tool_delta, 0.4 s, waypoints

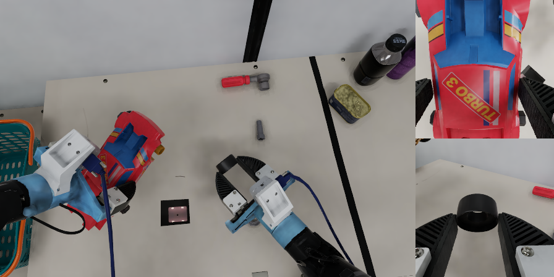R 45 605 142, -59 30 75, 79 1 62, 45. L -196 549 131, 38 82 43, 75 0 -66, 94. Camera 723, -1 94 33, 100 1 0

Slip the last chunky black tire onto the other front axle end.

R563427527520516494486 L500500500501500499459
